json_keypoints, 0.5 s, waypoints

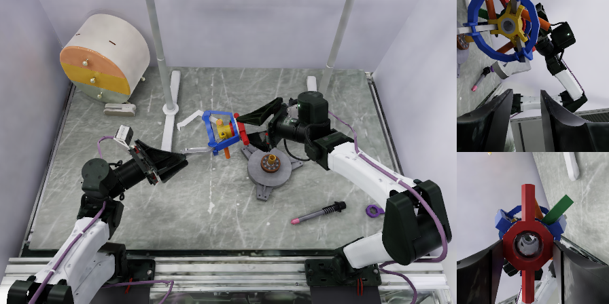R 329 -32 229, 50 78 -38, -33 -23 -91, 56. L 222 132 241, 59 -81 6, -13 -2 99, 35. Camera -175 42 954, 51 -4 -86, -1 -100 4
{"right": {"points": [269.1, -126.1, 274.3, 341.6, -23.8, 263.7, 316.2, -41.1, 194.2]}, "left": {"points": [151.9, 229.0, 233.5, 218.8, 131.7, 268.1, 226.1, 132.8, 214.0]}}

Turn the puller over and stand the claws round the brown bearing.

{"right": {"points": [260.7, -145.3, 315.3, 328.2, -52.7, 275.4, 327.9, -72.3, 245.5]}, "left": {"points": [151.9, 229.0, 233.5, 218.8, 131.7, 268.6, 226.2, 132.8, 213.6]}}
